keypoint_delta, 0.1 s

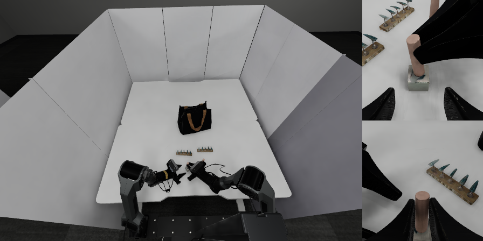R 37 885 351, -63 42 66, 72 0 69, 13. L -9 912 331, 73 53 42, 50 0 -87, 51. Camera 963, -1 78 63, 100 2 0

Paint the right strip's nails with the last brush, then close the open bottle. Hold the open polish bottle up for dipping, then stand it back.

R499499500483501482516501514 L489495498504497497499497505
